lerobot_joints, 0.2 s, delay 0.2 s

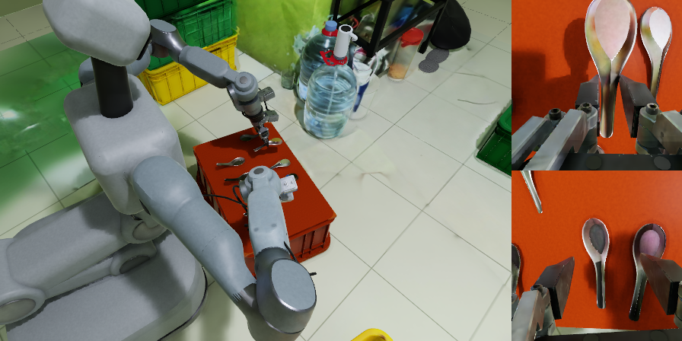R joints 26 10 -87 136 145 -5 49, 311 -183 348, 27 25 -93, -27 -91 -32, 58. L joints -14 -48 64 -102 -142 31 -61, 484 82 320, 23 -15 -96, -18 -98 11, 17. Camera -52 -659 1318, 33 51 -79, 84 -55 0
{"right_j1.pos": 26.5, "right_j2.pos": 10.4, "right_j3.pos": -86.7, "right_j4.pos": 136.3, "right_j5.pos": 145.5, "right_j6.pos": -5.4, "right_j7.pos": 49.4, "right_grip.pos": 57, "left_j1.pos": -13.9, "left_j2.pos": -48.2, "left_j3.pos": 64.2, "left_j4.pos": -102.2, "left_j5.pos": -141.9, "left_j6.pos": 30.9, "left_j7.pos": -60.7, "left_grip.pos": 17}

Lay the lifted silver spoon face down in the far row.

{"right_j1.pos": 14.4, "right_j2.pos": 29.0, "right_j3.pos": -78.6, "right_j4.pos": 136.9, "right_j5.pos": 144.6, "right_j6.pos": 19.9, "right_j7.pos": 75.7, "right_grip.pos": 57, "left_j1.pos": -12.8, "left_j2.pos": -55.0, "left_j3.pos": 69.6, "left_j4.pos": -94.6, "left_j5.pos": -141.1, "left_j6.pos": 28.8, "left_j7.pos": -63.1, "left_grip.pos": 2}
